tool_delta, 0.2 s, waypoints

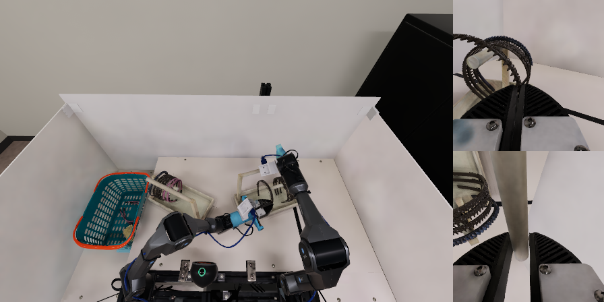R 260 682 488, 25 78 57, -28 -50 82, 17. L 203 806 350, 93 1 38, 38 -7 -92, 2. Camera 923, 1 77 64, 100 -1 0

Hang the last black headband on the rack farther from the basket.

R501499500500500500483 L490505541495501501498
